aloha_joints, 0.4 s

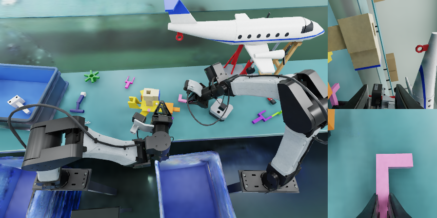R joints 29 113 66 -15 -30 -43, 346 -114 31, 12 64 -76, 98 -18 1, 11. L joints -80 117 58 57 -80 -82, 236 15 168, 100 1 -1, 1 -19 98, 29. Camera -85 -3 714, 49 1 -87, 1 -100 -1
[-1.398, 2.044, 1.018, 0.986, -1.402, -1.424, 0.29, 0.500, 1.975, 1.159, -0.253, -0.528, -0.755, 0.12]

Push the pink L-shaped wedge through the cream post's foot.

[-1.403, 1.892, 1.003, 0.722, -1.166, -1.199, 0.29, 0.495, 1.874, 1.136, -0.097, -0.695, -0.984, 0.00]
